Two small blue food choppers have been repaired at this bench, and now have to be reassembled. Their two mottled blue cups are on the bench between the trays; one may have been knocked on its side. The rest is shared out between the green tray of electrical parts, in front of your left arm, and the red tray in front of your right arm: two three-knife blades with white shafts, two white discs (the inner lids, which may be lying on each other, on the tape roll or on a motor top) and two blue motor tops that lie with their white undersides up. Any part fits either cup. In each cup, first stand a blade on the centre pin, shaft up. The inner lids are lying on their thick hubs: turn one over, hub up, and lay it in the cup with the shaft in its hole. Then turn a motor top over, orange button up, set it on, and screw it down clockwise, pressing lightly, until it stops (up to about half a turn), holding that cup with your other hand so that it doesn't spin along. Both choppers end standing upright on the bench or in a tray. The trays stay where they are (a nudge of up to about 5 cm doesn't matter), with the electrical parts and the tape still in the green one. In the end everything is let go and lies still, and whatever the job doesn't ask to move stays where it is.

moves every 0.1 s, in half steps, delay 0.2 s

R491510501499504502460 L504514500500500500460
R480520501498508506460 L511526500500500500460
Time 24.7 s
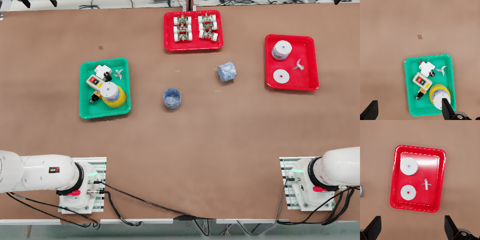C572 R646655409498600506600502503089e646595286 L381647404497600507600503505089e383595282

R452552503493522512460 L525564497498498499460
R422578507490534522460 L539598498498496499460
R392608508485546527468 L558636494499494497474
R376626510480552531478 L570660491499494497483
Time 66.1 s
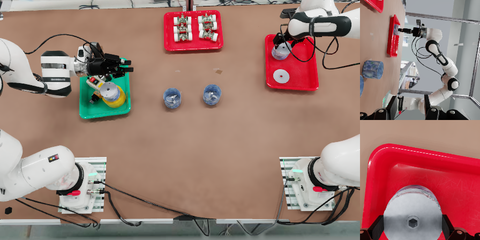C572 R634748433500600500600500508082e654620331 L448702379600500500500401513042e371607308

R467402481 L649500508
R444398468 L679502509
R411392448 L691502509
R387390431 L691504511
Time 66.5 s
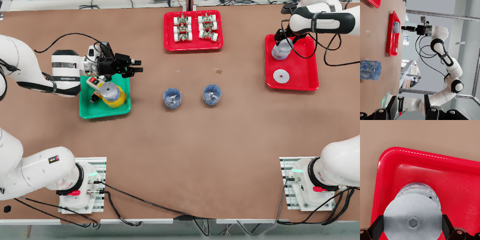C572 R631738432502600500600498509082e652616327 L465702378600501499502401513042e376607309

R374384420 L666506514500494496500
R370378416 L643508519500494496500
R372376414 L597510520502494494500
R373376417 L562510522502492494500
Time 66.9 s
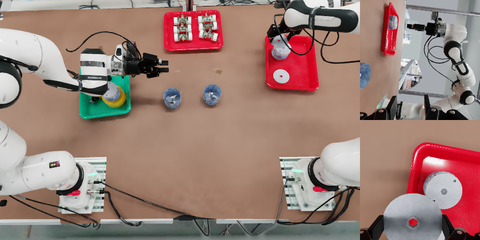C572 R613722423501600500600499509082e647609318 L492701377600502498503401513042e383609313

R373386419501502509490 L532510523502492494500
R369394422501502515490 L514508518501492496500
R360422425499502536490 L509508516501492496500
R352444428498502555490 L508506512501492498500
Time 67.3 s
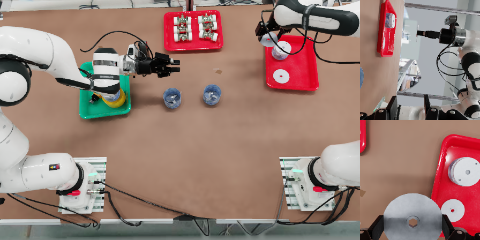C572 R593705412499600501600500509082e641602307 L499702378600501498501401513042e386611316

R343472433498500577490 L506506511501494498500
R341492441502498591490 L506506511501494498500
R351504447504498596490 L508506507
R401504466508500569490 L507506505
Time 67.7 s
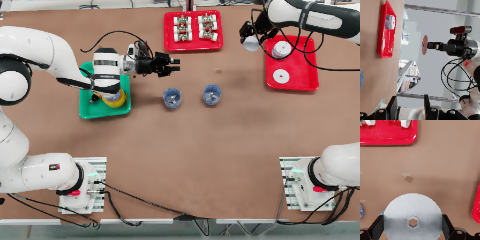C572 R566699400465594497593535507082e638599300 L499702379600501500501401513042e386612317

R404504472508502567490 L506504502
R428492485507504550490
R403490480508504563490
R425488495507504550490
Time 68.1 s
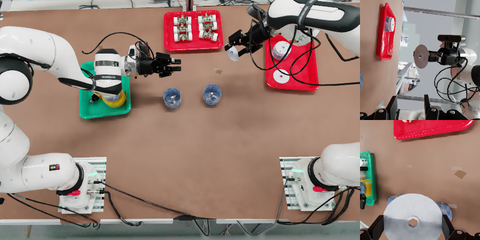C572 R549702392434575496574566507082e638598298 L500703380600500501500401513042e386612317

R395494488506502567490
R370500482504504583490
R343502474504502600490
R352508477502502595490e515588656
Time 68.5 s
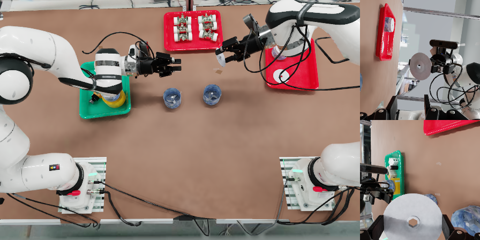C572 R534701385414551498551586507082e638601304 L500703380600500501500401513042e386612317

R368506492500504588490e511606661
R406502515501508565490
R432496532502510544490
R458490542505510526490
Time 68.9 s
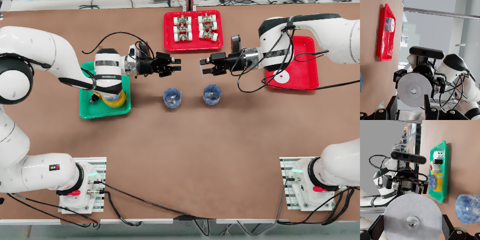C572 R515704375401511494510599505082e640609319 L500703380600500501500401513042e386612317

R475482544505510515490
R484480541507510509490
R488482536507510505490
R490486532507510505490
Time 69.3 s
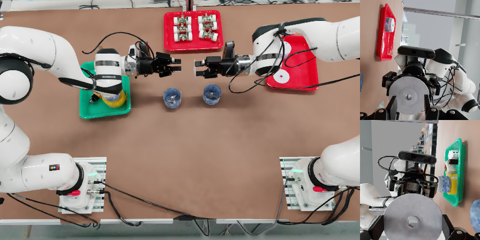C572 R511704376400502495502600504082e640616328 L500703380600500501500401513042e386612317

R490488531507510505490
R493492525506508502490
R495496518
R498500510
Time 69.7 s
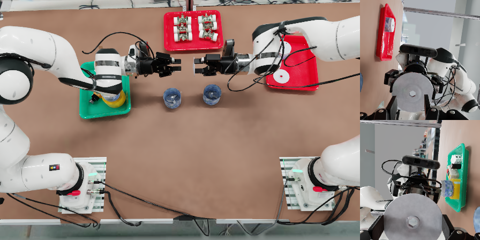C572 R510703379400500498500600506082e640616328 L500703380600500501500401513042e386612317

R500502504
hold
hold
hold
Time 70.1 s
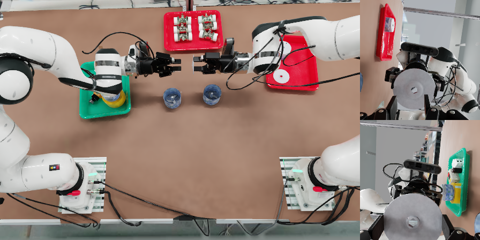C572 R510702380400500499500600507082e639616328 L500703380600500501500401513042e386612317

hold
L513498499
L527496497
L539496498
L549496502
L551500507
L550504510
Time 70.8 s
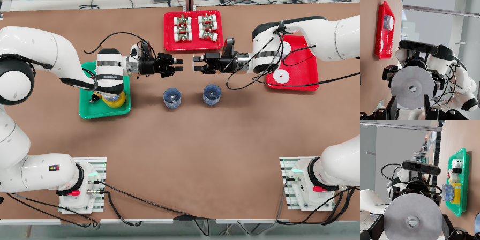C572 R510702380400500500500600507082e639616328 L504702379600500500500401512042e388612317

L544508513
L540510513
L533512515
L528514515496496499500
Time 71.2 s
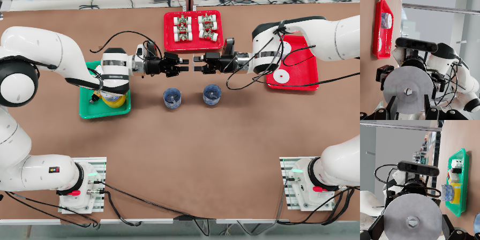C572 R510702381400500500500600507082e639616328 L510701378600501499501401511042e390613317

L521514517496496499500
L518512515496496499500
L513512516496496499500
L512512513496496499500
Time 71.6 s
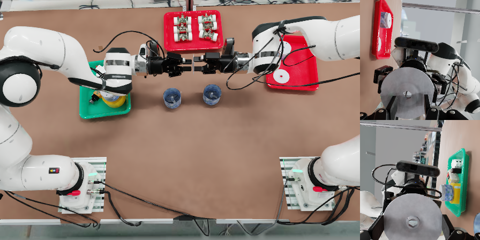C572 R510703380400500500500600507082e639616328 L512701378600501499501401511042e391613318

L512512513496496499500
L512512513496496499500
L510510512
L507506509
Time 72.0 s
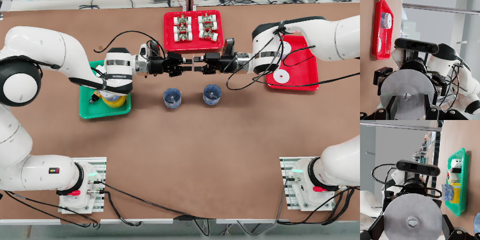C572 R510703380400500500500600507082e639616328 L512701379600501500501401512042e391614318

L502504507
L499500504
R498496499
R498496499 L498496499
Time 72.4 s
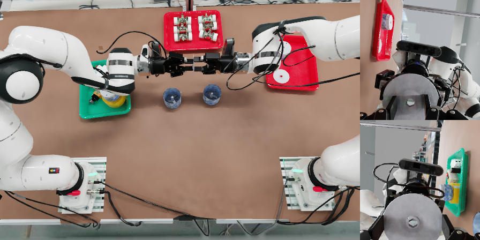C572 R510703380400501500501600507082e639616328 L513703380600500501500401514042e391615320

L499496497
L499498497
L500498496
L500498496
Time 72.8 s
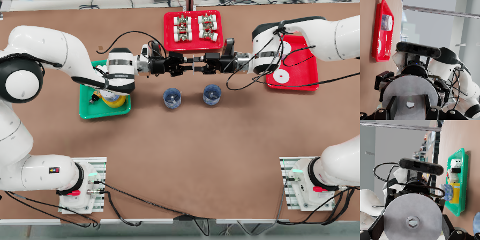C572 R510703380400501500500600507082e639616328 L513702380600500501500401513042e391616321

L500498496
L500498496
L500498496
L500498496500500500478
L500498496500500500478
L500498496500500500478
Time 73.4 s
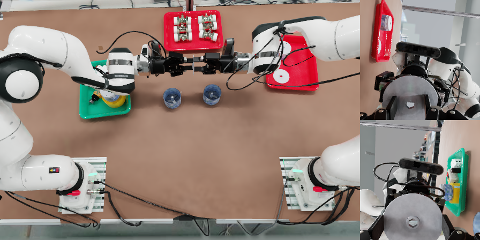C572 R510703380400500500500600507082e639616328 L513702380600500501500401513042e391616321

L502498494500500500492
L502498494500500500492
L502498494500500500492
L502498494
L502498494
L502498494
L502498494
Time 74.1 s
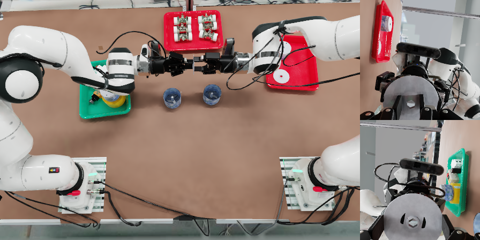C572 R510703380400500500500600507082e639616328 L513702381600500502500401513029e391616320

L502498494
L502498494
L502498494
L504498495
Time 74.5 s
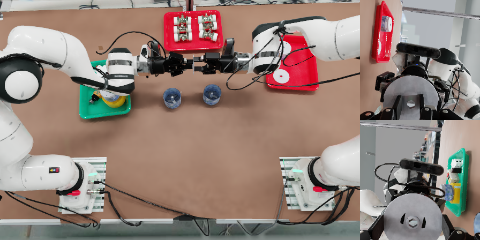C572 R510703380400500500500600507082e639616328 L513702381600500502500401513029e391615320

L504498495
L504498495
L504498495
L504498495
L504498495
L504498495
L504498495
L504498495
L503498497
R500500500500498500514 L503498497
R500500500500498500507 L503498497
R500500500500498500507 L504498495
L501500498
R506506507 L490506509
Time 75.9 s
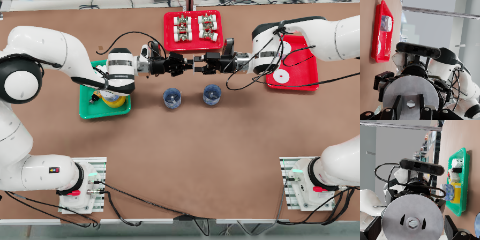C572 R509702379400500499500600507089e639616328 L515702379600499501499401513029e391615320

R508506507 L483506517
R508508507 L483506517
R509508505 L486504514
R505506504 L493502508
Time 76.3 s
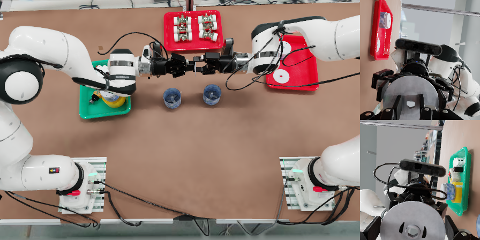C572 R509702380400500499500600507089e639616328 L514702379600500501500401513029e391615320

R502502501
R507500498
R515500499
R547500501 L498502495500502504490
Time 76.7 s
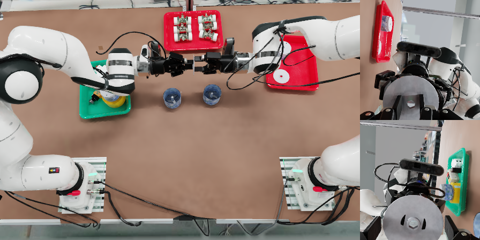C572 R510703380400500499500600507089e640616328 L513702380600500502500401513029e391615320

R577500500 L495508492500502511490
R605508500499502491500 L483528476499502536490
R623518498500502478500 L470550461499502559490
R641530496501500460500 L458570437498502589490
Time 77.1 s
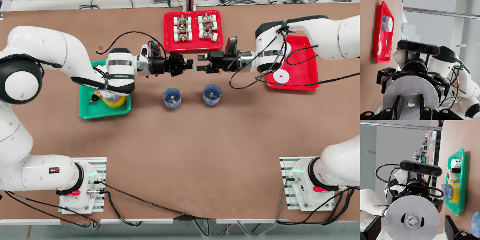C572 R517704383400500499500600507089e642615327 L512704381600504503504401512029e392613317

R651536496502500445500 L447576420498502606490
R665544499502500432500 L438578412500502618490
R673548500503502424500 L438572416501500608490
R625532492503504443500 L449554438503498582490
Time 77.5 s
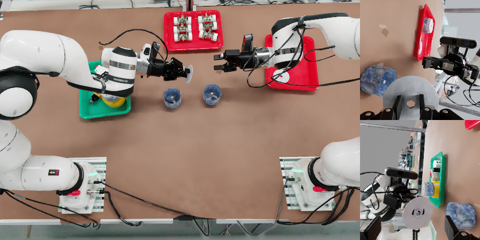C572 R538711386402521497520598507089e645609319 L506717373586551499551415514029e396606306

R626534495503504443500 L453554450501498569490
R584526487502502462500 L456554464501498558490
R609540495501502453500 L455560466499500559490
R582528493502502467500 L460554470501498558490
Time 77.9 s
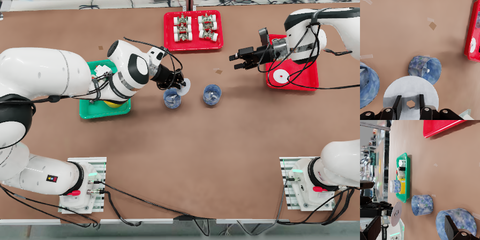C572 R557716388412548498548588507089e644603309 L500724363557582500581443513029e401601295

R611538500502502456500 L461556462501498565490
R581524495501502468500 L469546464500500551490
R609532501502502456500 L463554456497500563490
R633540504504502446500 L469548464497500557490
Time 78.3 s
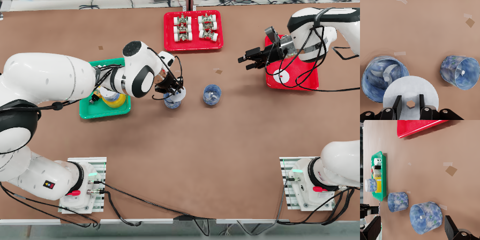C572 R571722390423564498564577508089e644601306 L494732358529596501595471514029e404601293

R662550509504502433500 L475544475499500553490
R672552510503504431500 L493534491499500532490
R674552509504502429500 L500530500499502519490
R672552508503502431500 L502526507498502510490
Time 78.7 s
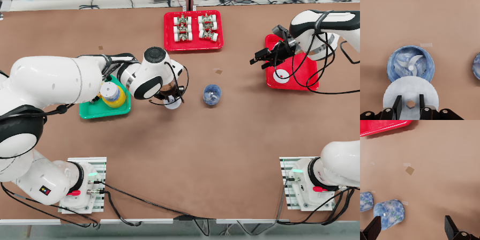C572 R593730394446584498584553508089e645600304 L488735352504600501599495514029e407602292

R668554509503502431500 L500522511499502508490
R645550508504502439500 L501520509499500508490
R621548508503500448500 L504518506500502506490
R580538505503500465500 L507516505
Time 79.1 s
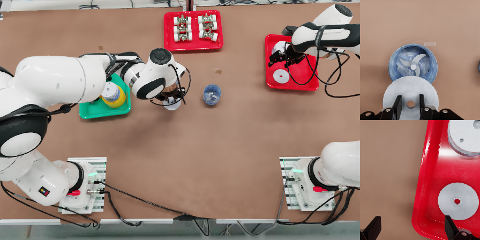C572 R621738397482598499598518508089e646600305 L488737353502600501599498514029e409603293

R546530503500498477500 L508514501
R517518500500498489500 L504508501
R502510501
R495504502
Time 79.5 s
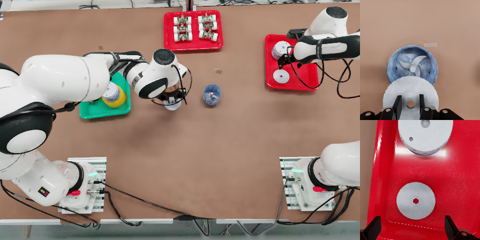C572 R633742397499600499600501508089e647601306 L489739353500600500599500513029e410604294

R492504503 L498494499
R492504503 L496494499
R492504503 L497494497
R492504503 L497496497
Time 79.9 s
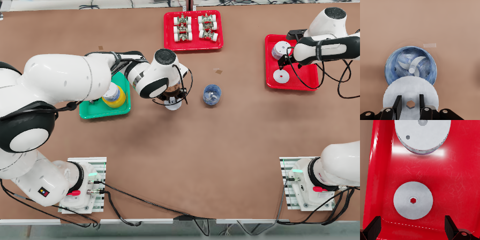C572 R633743397500600499600501508089e647602307 L489739354500600500599500513029e411605295

R495504502 L497496497
L497496497
L497496497
L497496497
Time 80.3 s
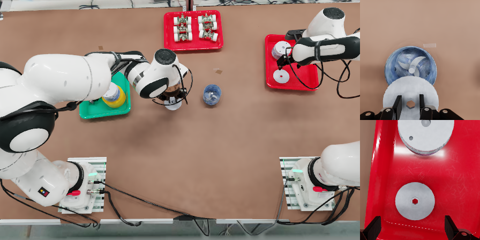C572 R632743397500600500600500508089e646602307 L489739354500600500599500513029e411605295

L497496497
L497496497
L497498497
L497500497
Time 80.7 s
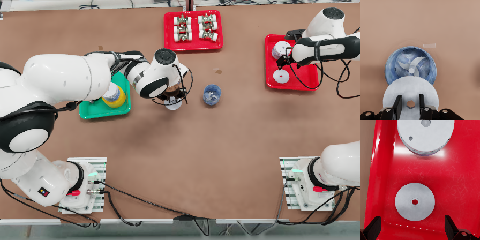C572 R632743398500600500600500508089e646602308 L489739354500600500599500513029e411605295

L497502497
L497502497
hold
hold
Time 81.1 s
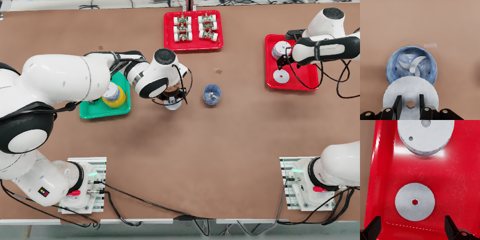C572 R632743398500600500600500508089e646602308 L489739353500600500599500513029e410604295

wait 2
R500508500 L501504513
R500518500 L501510526
R500534500 L498520549
R500548500 L497528569
R501558498 L500532573
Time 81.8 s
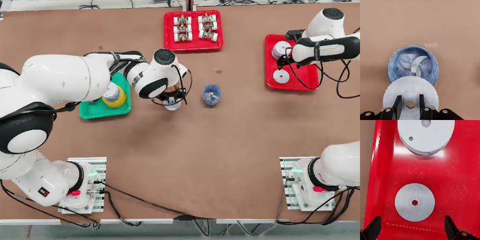C572 R632744398500600500600500509089e647603309 L488739354500600500599500514029e410604295

R499560497 L506534567
R499558497 L511532549
R498552499 L514526535
R498550499 L516520525
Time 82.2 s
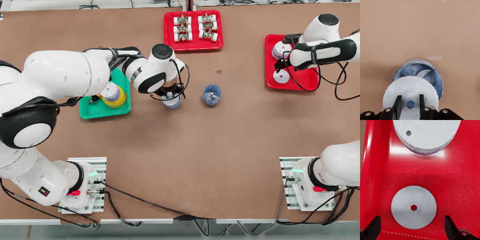C572 R632752398500600500600500509089e647605314 L486740361499600501599501516029e411606298

R499548502 L513516522
R499542504 L510514519
R499538504 L505512515
R499530504 L503508508
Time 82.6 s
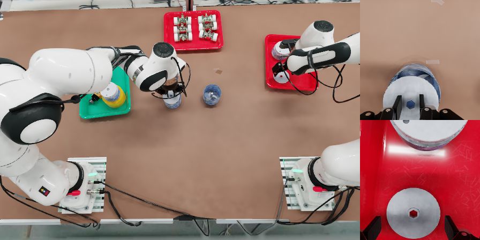C572 R632759397499600500600501509089e648608318 L487742363500600500599500514029e412608300

R499524504 L503504503
R500514504
R501508503 L499496497
L500496496
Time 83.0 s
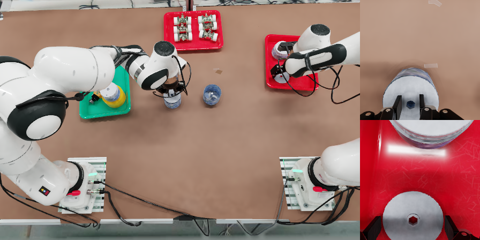C572 R632763397499600499600501509089e648610321 L488744364500600500599500513029e413609302

L500496496
L498496495
L498496495
L498496495
L498496495
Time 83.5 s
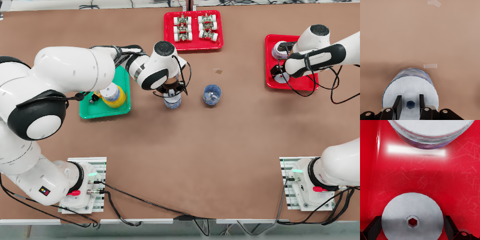C572 R632764397499600500600501508089e648611322 L488743365500600500599500513029e413609302

L498496495
L498496495
L498496495
L497496497
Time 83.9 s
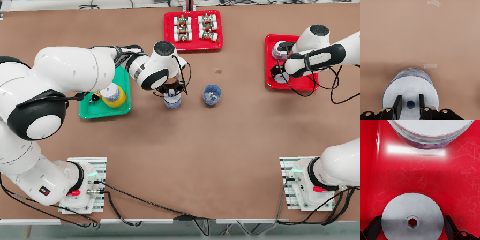C572 R632764397500600500600500508089e647611322 L488743365500600500599500513029e413609302

L497498497
L497498497
L497500497
hold
hold
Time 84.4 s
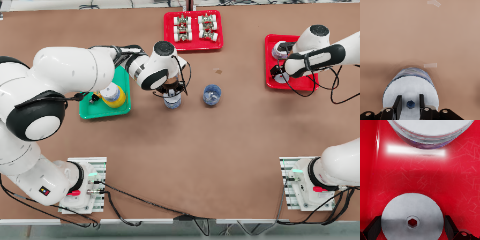C572 R632764397500600500600500508089e648611322 L488743364500600500599500513029e413608301

hold
hold
hold
R500500500500500500487 L502504501
R500500500500500500487 L502508501
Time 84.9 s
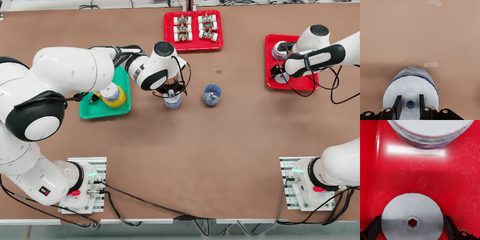C572 R632764397500600500600500508089e648611322 L487743364500600500599500513029e413608301

R500500500500500500487 L502514501
R500500500500500500493 L502520501
R500500500500500500493 L501522503
R500500500500500500493 L503524503
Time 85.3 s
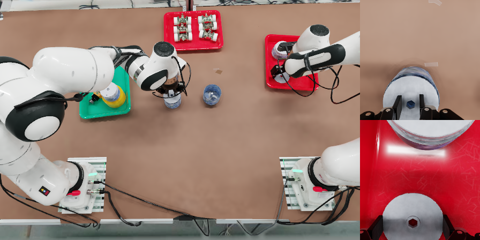C572 R632764398500600500600500508083e648611322 L487743364500600500599500513029e413608301

L504520506
L503518508
L505516508
L505516508
